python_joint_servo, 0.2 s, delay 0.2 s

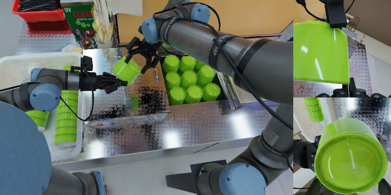R joints -67 -113 -93 -90 143 3, 468 -27 310, -54 63 -56, -14 -72 -68, 87. L joints -76 -98 -132 -72 22 97, 425 19 271, 3 -96 -29, -89 -16 42, 5. Camera 62 15 878, 42 -12 -90, -14 -99 6
right.servo_j([-1.171, -1.975, -1.617, -1.576, 2.502, 0.059])
right.gripper.move(0.087)
left.servo_j([-1.327, -1.702, -2.301, -1.256, 0.377, 1.694])
left.gripper.move(0.005)

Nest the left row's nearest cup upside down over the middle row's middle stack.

right.servo_j([-1.160, -1.982, -1.631, -1.545, 2.506, 0.075])
right.gripper.move(0.088)
left.gripper.move(0.000)
